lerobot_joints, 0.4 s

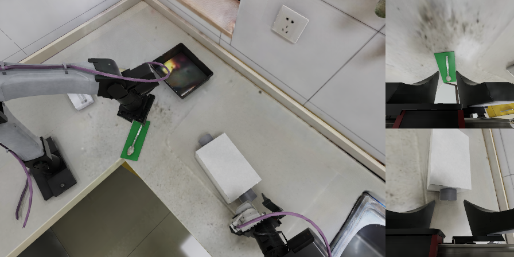R joints -1 113 71 -19 -55 -88, 444 -201 61, 30 81 -50, 89 -4 45, 80. L joints -10 102 73 -53 -7 -43, 321 246 64, 15 9 -98, 54 -84 1, 46. Camera 284 -114 725, 24 30 -92, 79 -61 0
{"right_j1.pos": -1.4, "right_j2.pos": 113.3, "right_j3.pos": 71.2, "right_j4.pos": -19.0, "right_j5.pos": -54.8, "right_j6.pos": -87.6, "right_grip.pos": 92, "left_j1.pos": -10.4, "left_j2.pos": 102.4, "left_j3.pos": 73.2, "left_j4.pos": -53.2, "left_j5.pos": -6.9, "left_j6.pos": -42.9, "left_grip.pos": 53}

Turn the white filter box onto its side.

{"right_j1.pos": 1.0, "right_j2.pos": 115.7, "right_j3.pos": 70.9, "right_j4.pos": -14.8, "right_j5.pos": -53.0, "right_j6.pos": -83.4, "right_grip.pos": 92, "left_j1.pos": -10.4, "left_j2.pos": 102.4, "left_j3.pos": 73.2, "left_j4.pos": -53.2, "left_j5.pos": -6.9, "left_j6.pos": -42.9, "left_grip.pos": 52}
